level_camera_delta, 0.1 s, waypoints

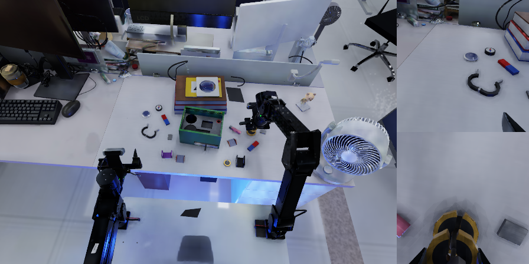R 285 876 563, -3 97 24, 99 1 10, 39. L -286 814 395, -1 23 97, 100 -4 2, 88. Camera 932, 2 85 52, 100 -2 0

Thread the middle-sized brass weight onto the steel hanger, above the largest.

R500508500501498500489 L500500500
